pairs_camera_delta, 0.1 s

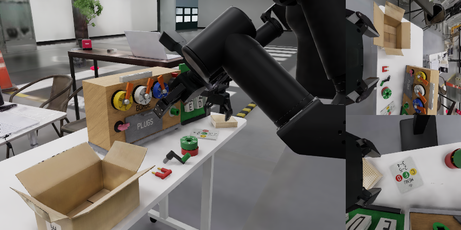R 200 16 1289, -1 94 33, -78 -22 59, 89. L -14 -10 731, -54 61 58, 53 -28 80, 107. Camera 500, 0 -94 -33

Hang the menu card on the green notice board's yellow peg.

R: position x=+6 y=+4 z=-19 rotation rx=-0.5 ry=+7.2 rz=+3.6 grip=+15 | L: position x=+0 y=+0 z=+0
